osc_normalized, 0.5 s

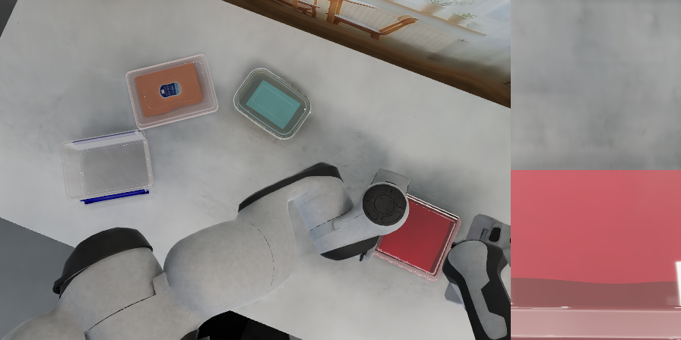R 515 -468 39, 0 23 -97, 100 0 0, 25. L 523 -274 45, 0 -26 -97, 100 1 0, 27. Camera 438 -14 973, 8 4 -100, 40 -92 0

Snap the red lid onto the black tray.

[0.039, -0.024, 0.250, 0.003, -0.001, -0.003, -0.56, 0.040, -0.059, 0.244, 0.007, 0.009, 0.005, -0.57]
